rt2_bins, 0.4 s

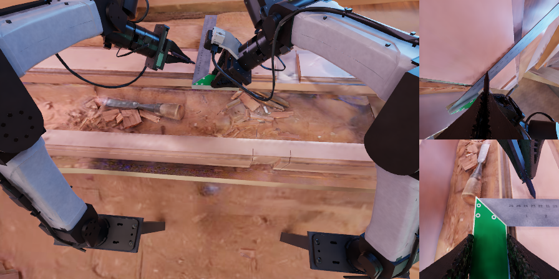R 390 40 122, -8 71 -69, 99 -2 -13, 40. L 437 124 136, 16 -75 -64, 76 -32 56, 6. Camera 46 12 569, 36 7 -93, 8 -100 -4

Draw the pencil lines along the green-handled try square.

0 128 128 128 128 128 128 255 105 128 131 127 128 127 255
